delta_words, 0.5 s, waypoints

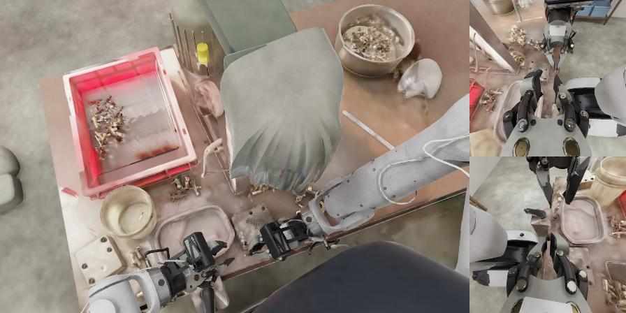R 44 813 92, -82 43 -39, -40 6 91, 5. L -20 767 83, 81 39 43, 47 0 -88, 21. Camera 937, 0 92 38, 100 0 0

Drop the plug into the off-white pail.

R right 1 up 16 away 13 tipaway 2 ccw 3 tipleft 4 close 5 L right 26 down 7 away 1 cw 1 close 1
